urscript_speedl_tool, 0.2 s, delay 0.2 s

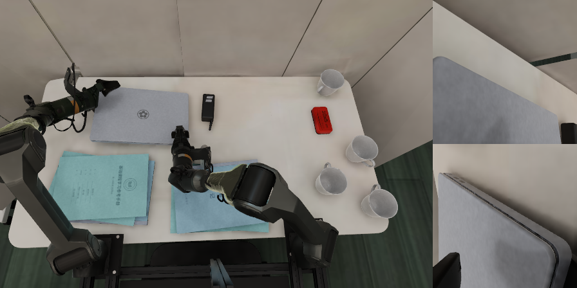R -79 826 365, -12 57 81, 4 82 -57, 63. L -328 783 516, 61 45 66, 56 -83 4, 100. Camera 864, 5 92 39, 100 -5 0

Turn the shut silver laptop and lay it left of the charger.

speedl(in_tool([-0.007, -0.029, 0.005, -0.09, -0.14, -0.05]), a=5) # right
rq_move(11) # right
speedl(in_tool([-0.004, -0.023, 0.010, 0.04, -0.01, -0.03]), a=5) # left
rq_move(0) # left
